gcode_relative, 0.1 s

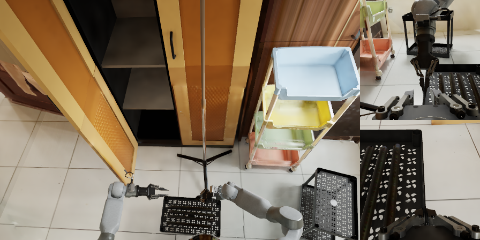R 462 73 206, 3 69 -72, 100 -3 1, 4. L 452 236 348, 11 -92 -38, -99 -10 -5, 26. Camera -6 -2 1839, 55 11 -83, 7 -99 -9

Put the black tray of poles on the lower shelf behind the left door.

T1 G91 G1 X0.0 Y0.0 Z0.0 A0.0 B0.0 C0.0 S0.0
T2 G91 G1 X2.6 Y-8.3 Z-22.4 A3.5 B1.3 C-2.4 S26.8
